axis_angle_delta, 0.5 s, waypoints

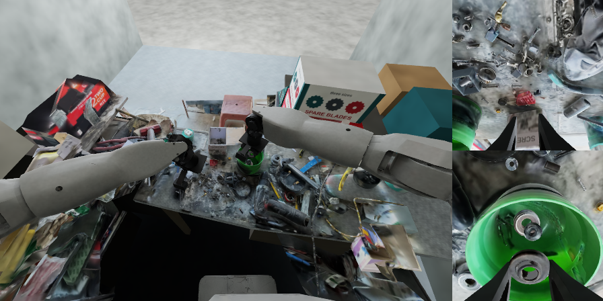R 617 -50 92, -1 0 -100, 59 81 -1, 33. L 530 173 122, 22 -15 -96, 37 93 -6, 19. Base. Head 0 55. Camera 162 58 767, 57 0 -82, -1 -100 -1

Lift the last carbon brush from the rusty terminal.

right position: -0.2 0.0 -3.3; rotation: -0.44 0.88 0.18 0.2; gripper: 2.9
left position: -5.4 -1.4 -1.3; rotation: 0.03 -0.25 -0.97 19.7; gripper: 1.8
base: 0.0 0.0 0.0
